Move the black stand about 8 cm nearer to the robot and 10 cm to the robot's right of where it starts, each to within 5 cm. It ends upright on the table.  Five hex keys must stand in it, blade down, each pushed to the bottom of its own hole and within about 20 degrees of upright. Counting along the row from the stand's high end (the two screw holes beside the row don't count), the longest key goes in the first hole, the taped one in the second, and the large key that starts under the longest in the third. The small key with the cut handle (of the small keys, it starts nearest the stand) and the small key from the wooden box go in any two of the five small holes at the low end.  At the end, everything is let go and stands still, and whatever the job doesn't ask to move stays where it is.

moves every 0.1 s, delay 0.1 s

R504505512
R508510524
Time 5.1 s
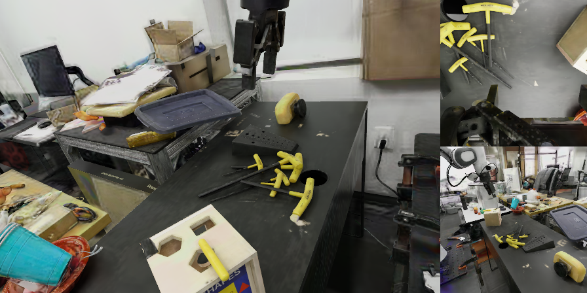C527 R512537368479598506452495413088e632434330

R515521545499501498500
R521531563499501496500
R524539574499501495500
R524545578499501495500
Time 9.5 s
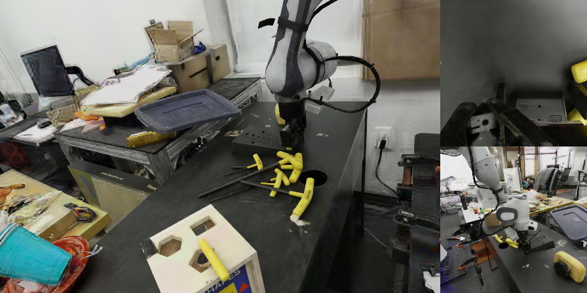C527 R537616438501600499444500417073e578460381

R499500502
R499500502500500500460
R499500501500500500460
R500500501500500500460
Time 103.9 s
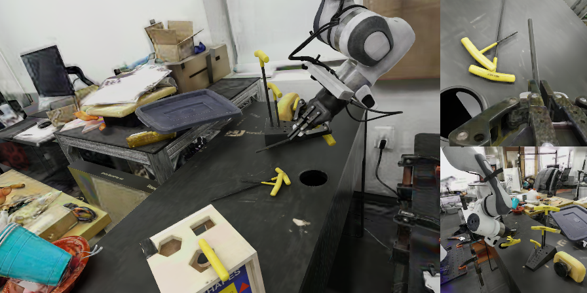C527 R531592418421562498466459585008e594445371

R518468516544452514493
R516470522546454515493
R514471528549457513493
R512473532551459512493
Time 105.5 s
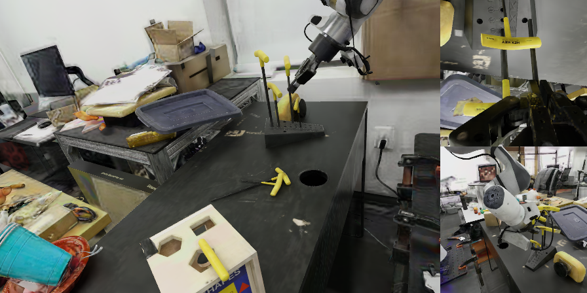C527 R540573457431572507485495401008e600444371

R498516537504498499493
R497511527
R496506518
R495501513
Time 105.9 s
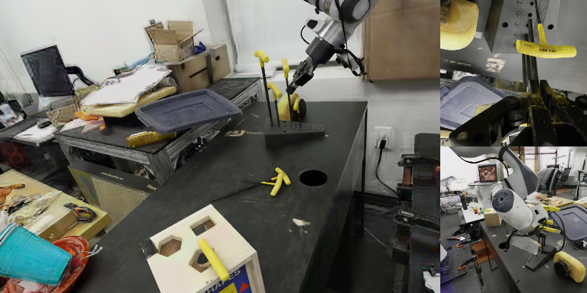C527 R541577465432573509487500401008e597447376

R495499511
R495499510
R496500508
R497501505
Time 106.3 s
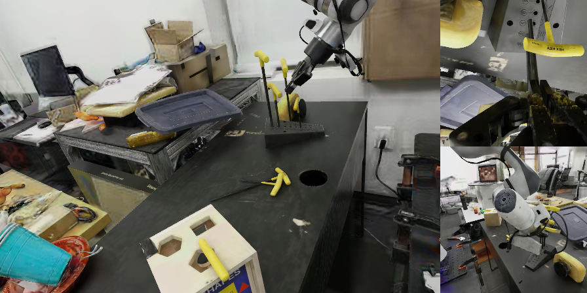C527 R540577467432573509488500401008e596448377

R499501503
hold
hold
hold
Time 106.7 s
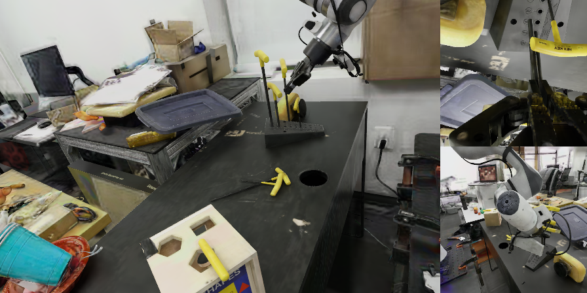C527 R540577468431572508488500401008e595449378

R500499498
R500499498
R500499498
R500499498
R500499498
R500499498
R500499498
R498500496
R496501494
R495502492
R493503489
R494503489
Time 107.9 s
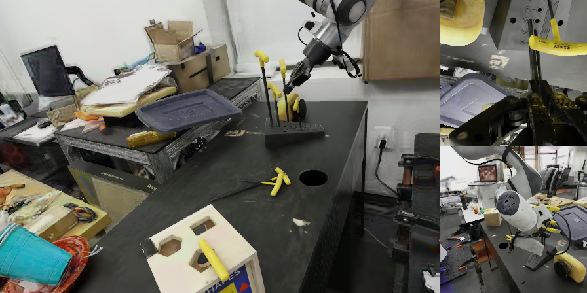C527 R539577468431572508488500401008e595449378

R494503490
R496503493
R498503495
R498504496
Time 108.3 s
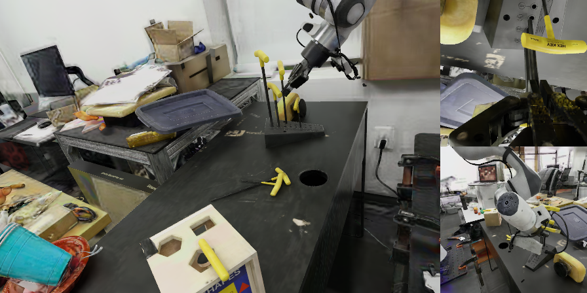C527 R537578466430571508489499401008e594449378

R499504497
R498505497
R498506497
R499506497
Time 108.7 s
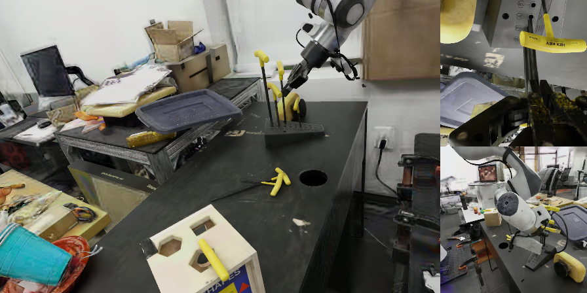C527 R536578466430571508489499401007e594449378

R500506498
R500506498
R500505498
R501505499
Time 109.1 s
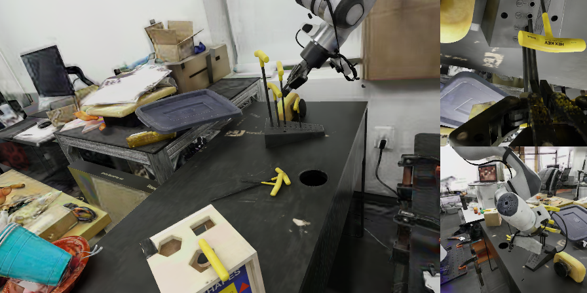C527 R536578465430571508489499401007e594449378

R501504500
R501502500
hold
hold
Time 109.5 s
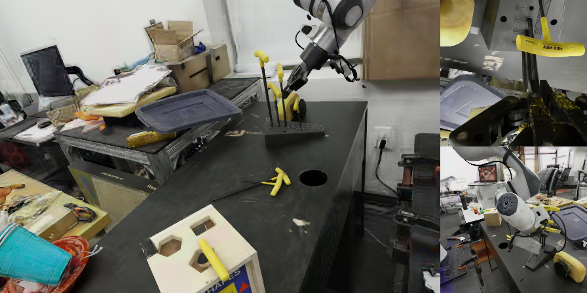C527 R536579465431572508488500401007e594449378

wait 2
R499500500
R498501500
R497502500
R496504500
R497505501
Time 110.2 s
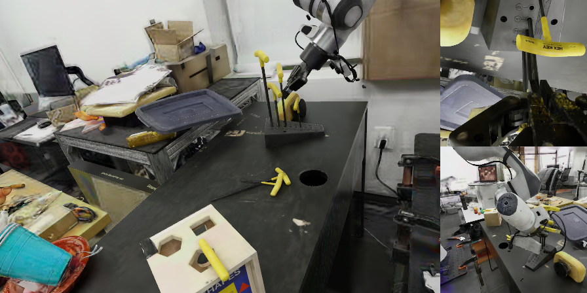C527 R536579465431572508488500401007e594449378

R497506501
R498506502
R499506502
R499506502
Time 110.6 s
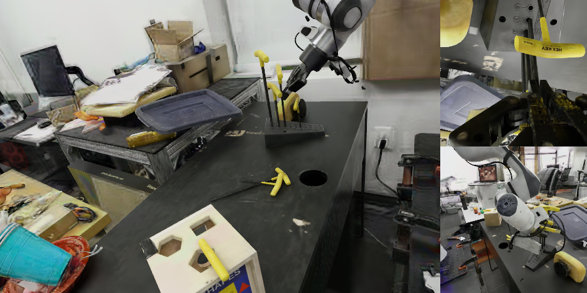C527 R535580465431572509488500401007e593450378

R499506502
R499506502
R499506502
R499506501
R499506501
R499505501
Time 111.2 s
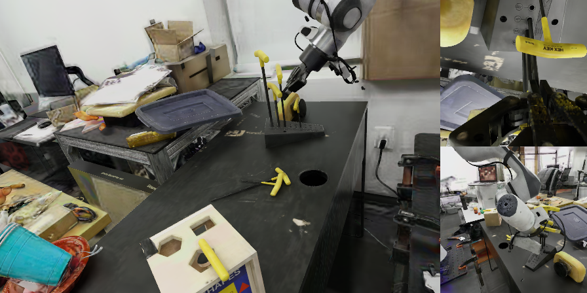C527 R535580465431572509488500401007e593450378

R499502501
R499498501
R499494501
R499492501
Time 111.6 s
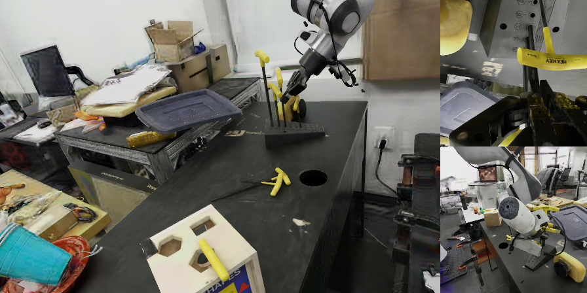C527 R535583465432573508488500401008e592451380

R499492501
R500493501
R500493500
R500494500
R500494500
R501496499
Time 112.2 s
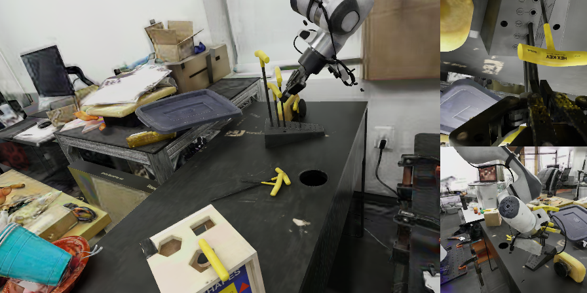C527 R535582465431572508488500401008e592451380

R501498499
R502500498
R502501498
R502501498
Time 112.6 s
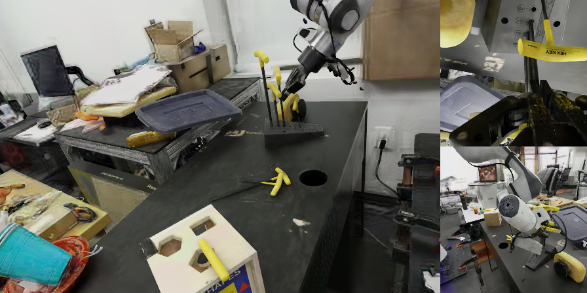C527 R534581466431572509488501401008e592451379

R502505498
R501508499
R501511500
R499514501
R499517501
R499520501
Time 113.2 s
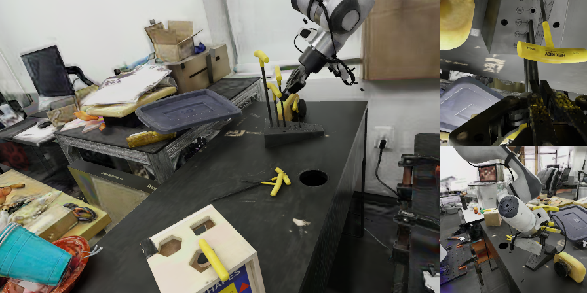C527 R535582465431572509487500401008e592451379

R499522501
R498522501
R498522501
R498520501
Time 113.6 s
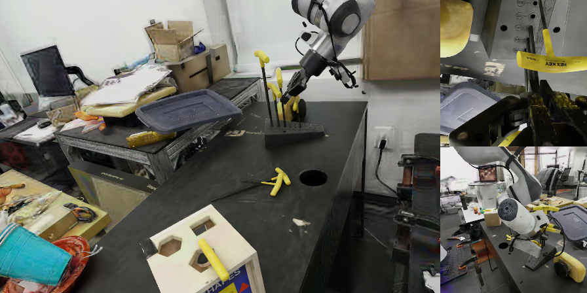C527 R535584465431572509486499401008e592452380

R497518502
R497515502
R497512502500498500514
R498510501501498500512
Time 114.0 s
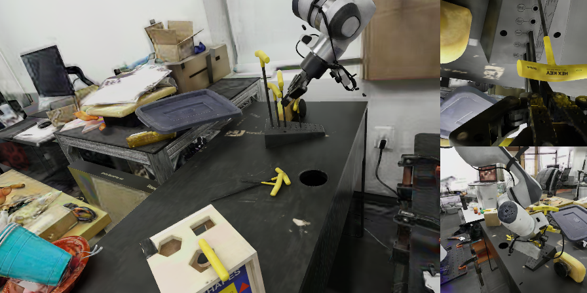C527 R536586465431572509486499401008e591452381

R498510501501498500512
R498510501
R498510501
R498510501
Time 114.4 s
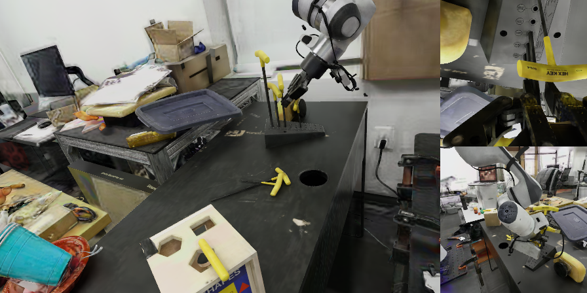C527 R536586465431572509486499401020e591453381

R498510501
R498508502
R498505502
R498502503
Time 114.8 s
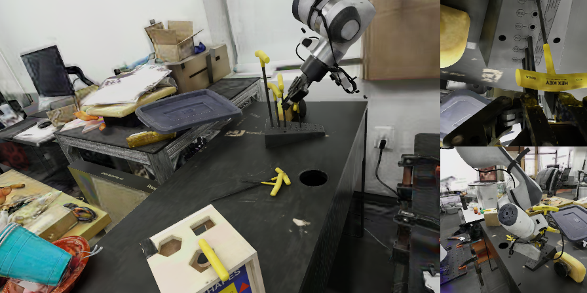C527 R535588464432572509488500401020e590454382

R498499502
R499498501
R499498500
hold
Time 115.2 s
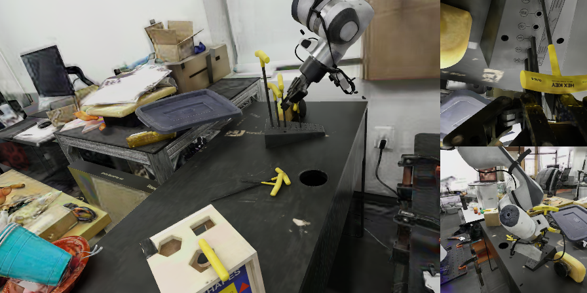C527 R535589465431572509488500401020e590454383

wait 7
R509489498
R518478497
R525467487500495498500
R531459475500490496500
R528452451502479492500
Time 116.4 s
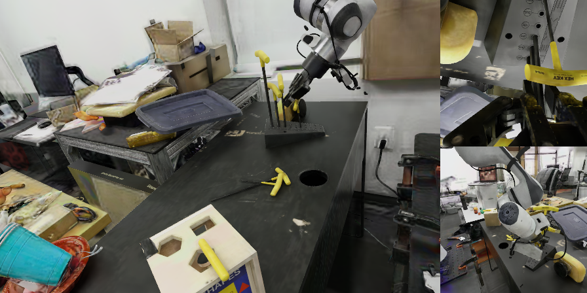C527 R538585466432573508490502400020e592452381

R525449431503470489500
R514450414504465488500
R506452405504464488500
R496457400505465490505
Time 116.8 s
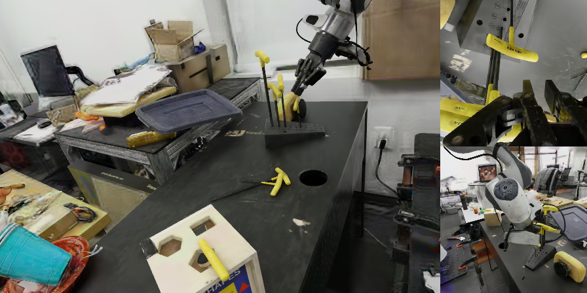C527 R544573450440580491521505402020e602443370

R492461399505466491505
R486466400506468492505
R483469402506469493500
R479472405507471494500
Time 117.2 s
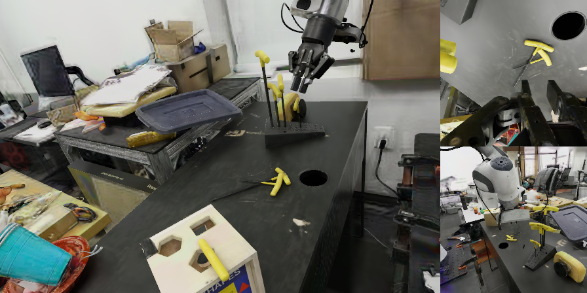C527 R539563423454586476555506416025e613436354

R477475407507472495500
R475479410507473496500
R473481411508474496500
R471484414508474496500
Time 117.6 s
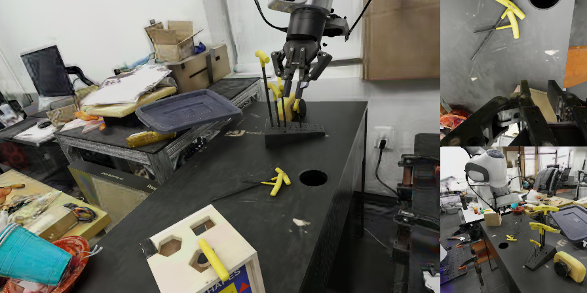C527 R529556396466589470577508437026e621433343

R469487416509474496500
R466490418510474496500
R464493420511474497500
R460496424512474497506
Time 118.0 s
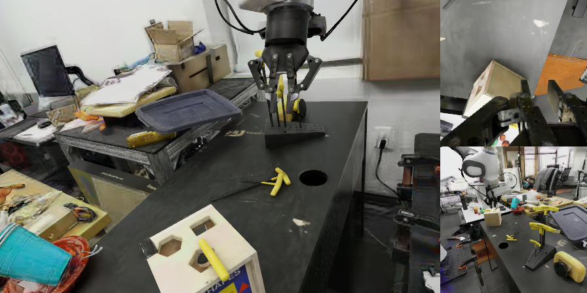C527 R519553369478592469592509462026e623433338

R454498428513474498506
R447504431514473498505
R442510432514472498500
R437519434516470497500
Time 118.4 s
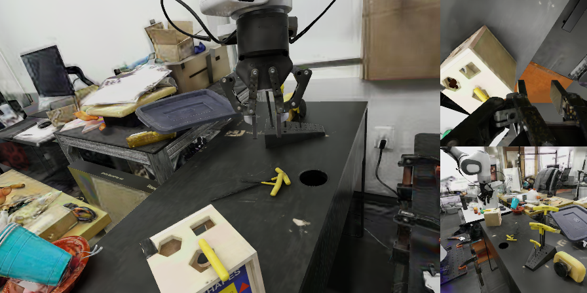C527 R509551345489596475599510492032e618434336

R434525435517468496500
R433534441518467495500
R433540445518466495500
R447541462513475496500
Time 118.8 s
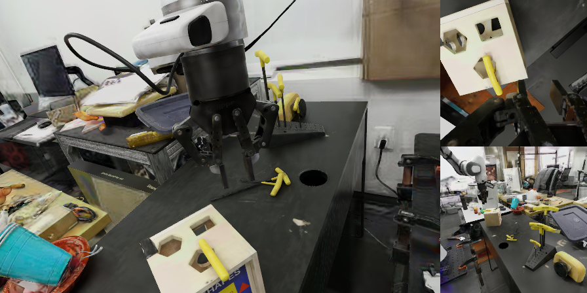C527 R494557326498600492596504528032e601436337

R462540477508485496500
R476527491504493497500
R484514499502498499500
R488503500
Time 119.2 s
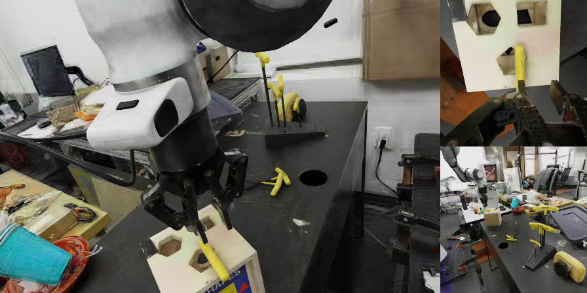C527 R485568318503600499590498544032e585442339

R491498501
R493497501
R494498501
R496499500
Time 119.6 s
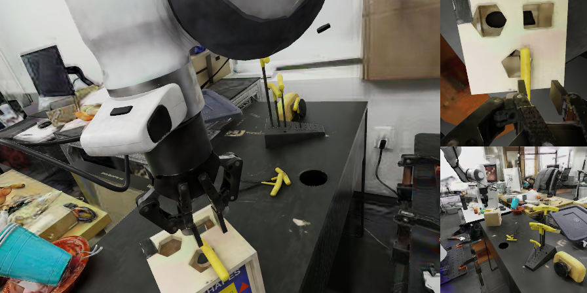C527 R484568318503600500590498545032e583443340

R497501500
R499501499
R500502499
hold
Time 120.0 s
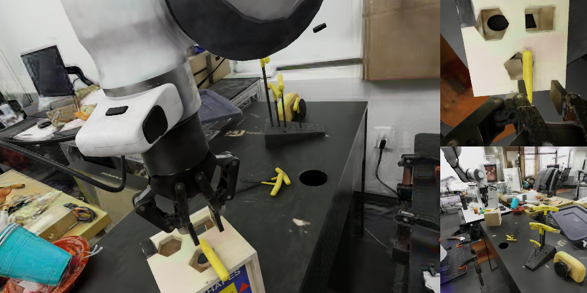C527 R483568318502600501590498544032e583443339

hold
hold
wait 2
R499509499500496500500
R498520498500493500500
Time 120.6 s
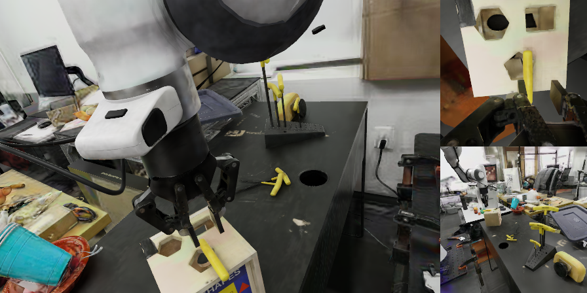C527 R483568318502600501590497544032e582443339

R498527497500491500494
R496531496499491500494
R494528496499493502495
R493523497498494502500
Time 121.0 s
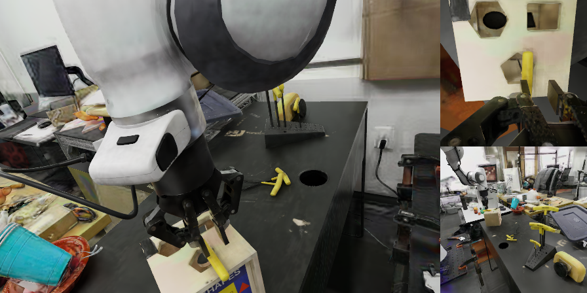C527 R484575318505600503587495549026e579445340

R493516498498496503500
R494510498498497503500
R494505499499497503500
R494503498499497503500
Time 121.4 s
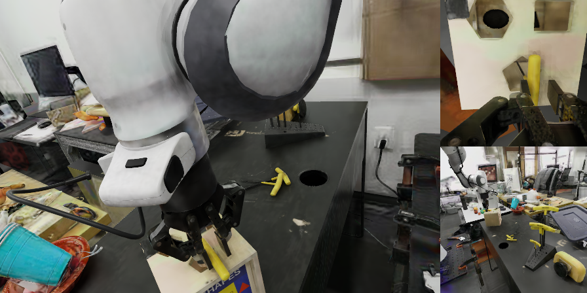C527 R484579318505600503586495550026e576447340

R495503498499497503500
R495503498498498503500
R495503498498498502474
R497503499498498502474
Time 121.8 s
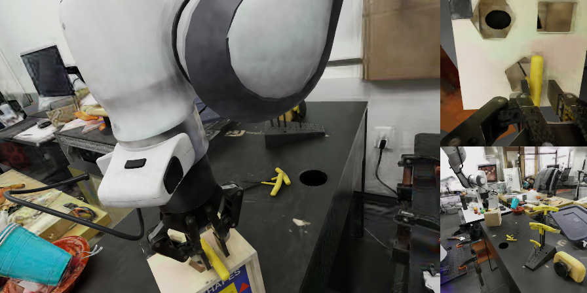C527 R483579317504600503586495551025e576447340

R499503499499498501477
R501503500499499500486
R502503500499500500487
R502503500499500500487
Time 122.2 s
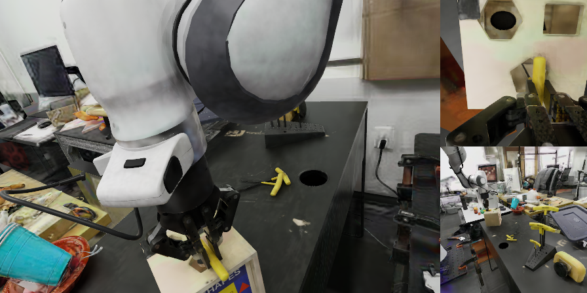C527 R482579317502600502585497553013e575447340

R502503500499501500487
R503503500
R503503500
R503503500
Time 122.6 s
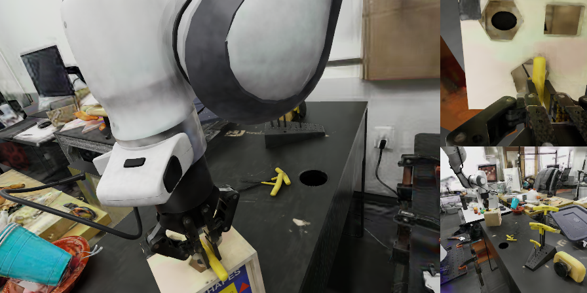C527 R481579317502600502585497553013e575447340

R503503500
R503503500
R503503500
R503503500
R503503500
R503503500
R503503500
R503503500
R503503500
R503502500
R503503500
R503503500
R503502500
R503503500
R501490500
R499478501
R497464502
R494450503
R495439504
R496434504
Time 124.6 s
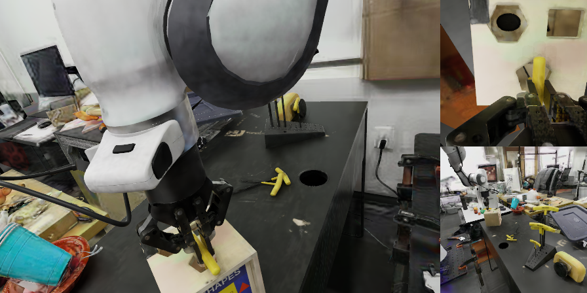C527 R479574317501600500585499552013e577446340

R498434503
R499435502
R505440509498503497490
R510444516494506496490
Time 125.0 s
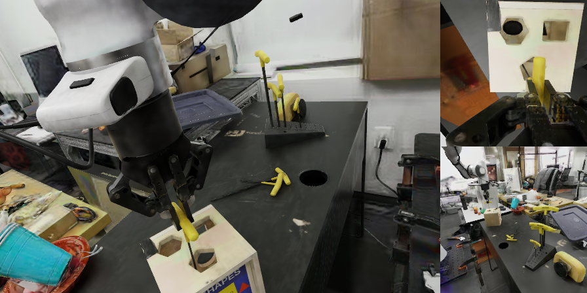C527 R476559318500600501585500552013e583443339

R523448536488512494490
R534449553483517493490
R544455567482519492490
R553461572484519492490
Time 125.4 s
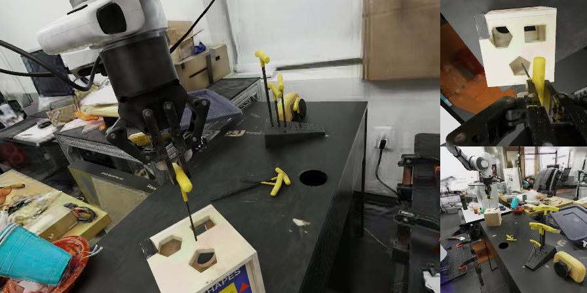C527 R479547329504599488591502541013e589440341

R560470569487518492490
R563477565490517493490
R564483561493516493490
R564486560494515493490
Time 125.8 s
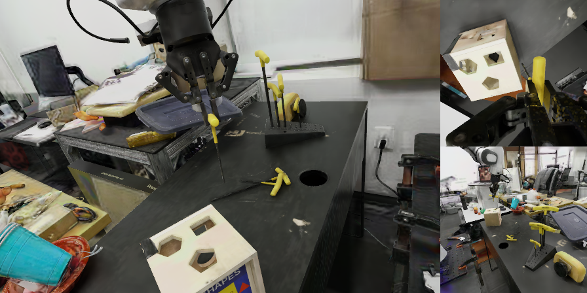C527 R492542354506596474598500522013e598437345

R564489560496514494490
R563492560498513494490
R562495561500513495490
R561497561501513495490
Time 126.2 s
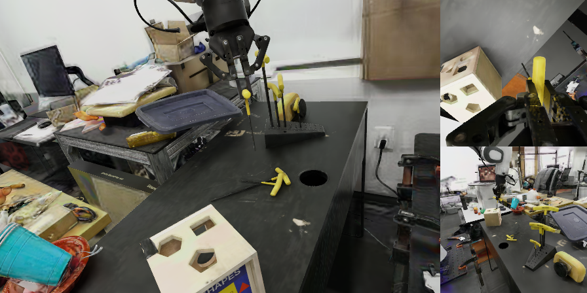C527 R509542379506595470600495504013e604436347

R561500562504512495490
R560502563505512495490
R558505563507512496490
R555508565509513497490
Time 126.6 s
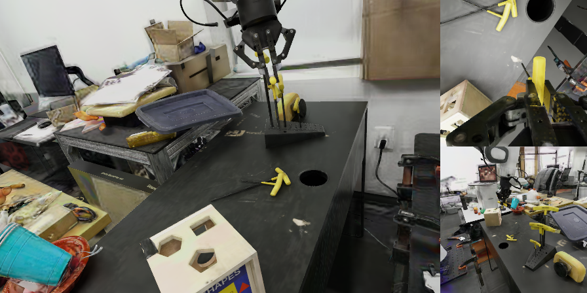C527 R523545398506596472599492492013e607435349

R553512566512513498490
R551515566513514498490
R549518566514514499490
R546521566514514499490
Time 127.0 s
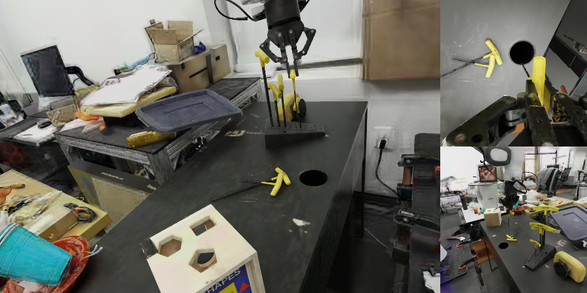C527 R539551420504598482597492478013e609435352

R543527566513513499490
R540531567511511499490
R535537566509509499490
R530542567507506499490
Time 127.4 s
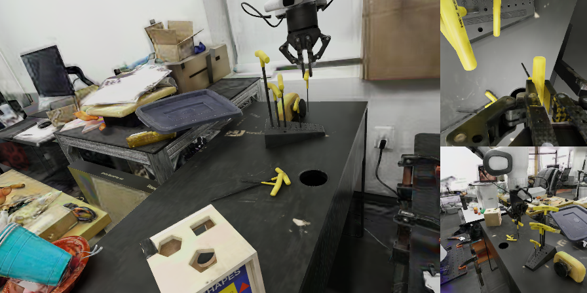C527 R552560441501600495594497465013e608437357

R521546562504503498490
R513547558
R498541542
R488535528
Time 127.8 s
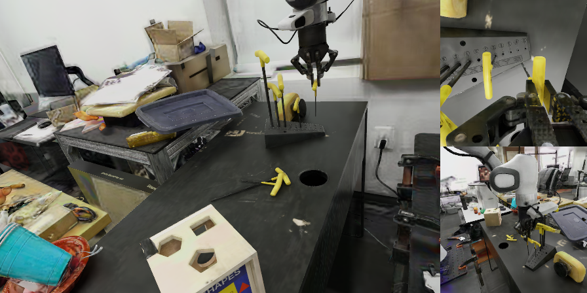C527 R561575458502600500592498462013e602442369

R485520516
R486507509
R488496505
R489491502
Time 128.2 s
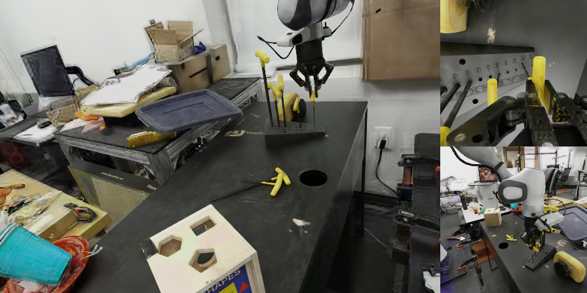C527 R560584463504600500592496462013e596447376

R490490501
R491491500
R493492498
R497494497
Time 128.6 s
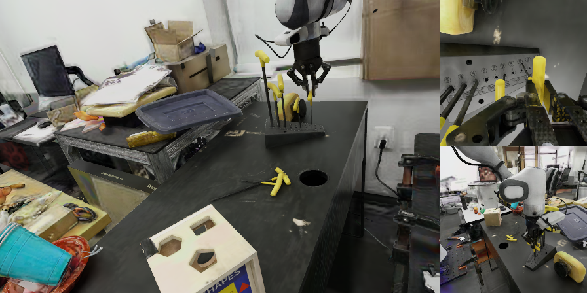C527 R558583464503600501592498462013e595448376

R500496496
R502497496
R503497497
R502498498
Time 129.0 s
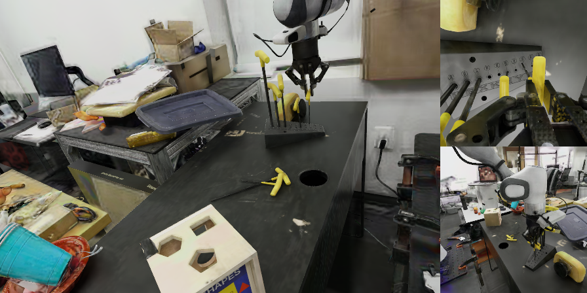C527 R557582463503600499592497462013e596448376

R501498499
hold
hold
hold
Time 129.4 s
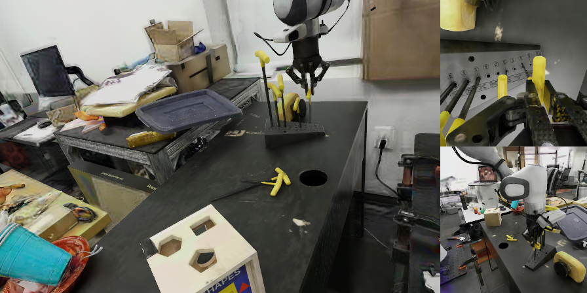C527 R557581463502600499592497461013e596447376

hold
R502502497
R503503494
R504504492
R504505491
R502504493
R501503495
R500502497
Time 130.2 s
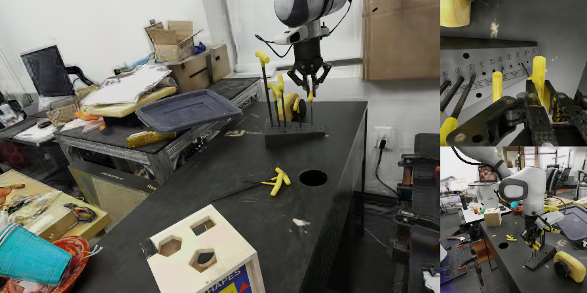C527 R558583461503600498592496462013e596447376

R499503498
R498503499
R498503499
R498503500
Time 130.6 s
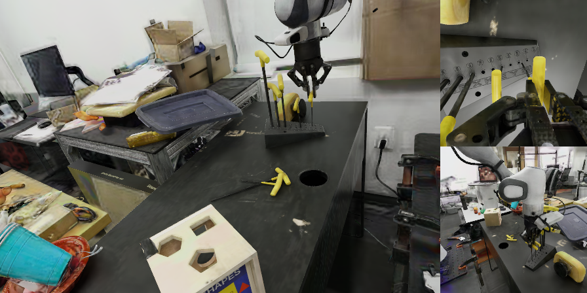C527 R558583461503600497592496462013e596447376

R499503500
R499503501
R499503501
R499503501
R499503501
R499502500
